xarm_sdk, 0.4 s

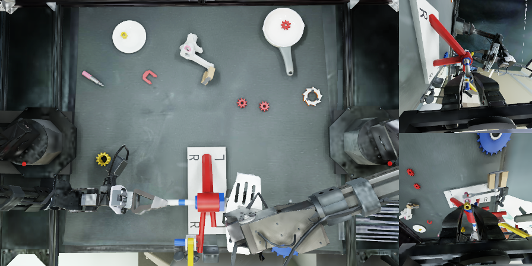R -140 -75 185, 3 -1 -100, -99 16 -3, 17. L -152 92 144, 1 -100 0, 27 1 96, 14. Camera -21 -3 832, 6 1 -100, 0 -100 -1
right.set_servo_cartesian([-140.0, -75.0, 185.2, -178.3, -0.4, -99.3])
right.set_gripper_position(230)
left.set_servo_cartesian([-152.0, 91.7, 144.5, 89.8, 15.6, 0.8])
left.set_gripper_position(195)

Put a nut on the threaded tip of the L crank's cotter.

right.set_servo_cartesian([-140.7, -75.0, 182.3, -178.2, -0.2, -99.6])
right.set_gripper_position(0)
left.set_servo_cartesian([-152.2, 91.6, 144.5, 89.8, 15.7, 0.8])
left.set_gripper_position(123)
